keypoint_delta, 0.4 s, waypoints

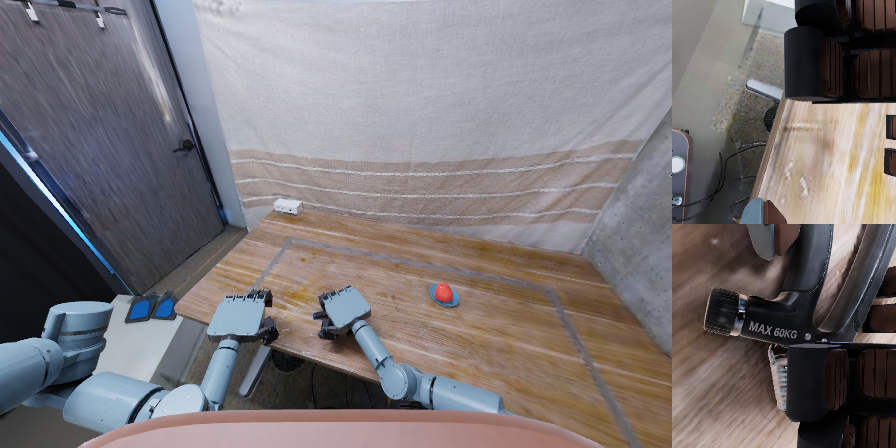R -14 670 409, -1 100 -1, 5 -1 -100, 63, tips -69 -66 112, -92 -147 119, -63 -149 116, -14 -82 61, 5 -92 53. L -202 591 347, 1 100 -1, -41 1 91, 90, tips -76 64 114, -95 166 113, -71 179 111, -12 83 61, 8 92 53. Base. Camera 686, 0 58 81, 100 0 0

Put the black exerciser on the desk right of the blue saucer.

R499500502501501473498501529t501500500r500500500l500500500 L500500500499500504502500496t500500500i500499500m501499500r500500499l500500499
